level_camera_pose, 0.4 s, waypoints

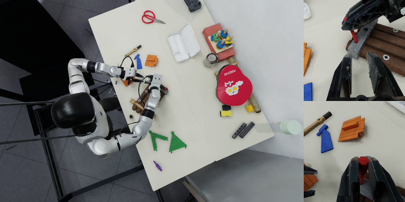R 15 958 325, -1 53 85, 98 18 -10, 11. L -59 956 313, 90 42 -12, -13 0 -99, 20. Camera 1040, 0 98 19, 100 0 0
R504739331499553585598518490011 L485739328590542488487500401020

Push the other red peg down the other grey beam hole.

R504741331499553585598518490000 L485739328590542488487500401022
